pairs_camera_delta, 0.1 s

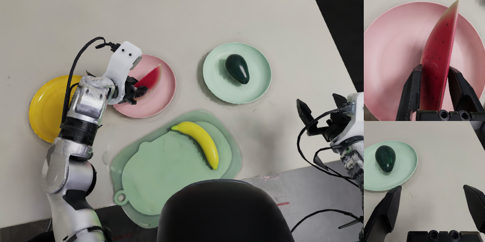R 303 -43 547, -14 -74 65, 99 -15 5, 80. L -107 -92 641, 42 -18 89, 77 60 -24, 32. Camera 636, 0 -30 -95

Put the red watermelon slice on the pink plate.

R: grip=+1 | L: position x=-8 y=-5 z=+19 rotation rx=+1.1 ry=-2.1 rz=+0.0 grip=-32
